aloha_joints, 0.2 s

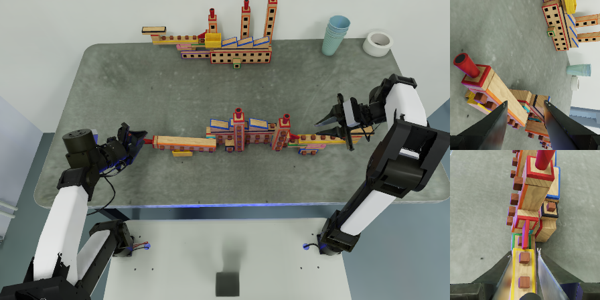R joints -21 101 81 -85 -50 -126, 307 -283 154, 9 77 -63, 98 3 18, 21. L joints 9 47 30 -18 37 -56, 276 239 166, 73 -49 -48, 30 -39 87, 33. Camera -125 -9 823, 48 1 -88, -1 -100 -1
[0.158, 0.813, 0.523, -0.317, 0.649, -0.985, 0.38, -0.372, 1.769, 1.415, -1.491, -0.870, -2.206, 0.24]

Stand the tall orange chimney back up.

[0.379, 0.908, 0.449, -0.224, 0.944, -0.873, 0.38, -0.372, 1.769, 1.415, -1.491, -0.870, -2.206, 0.24]
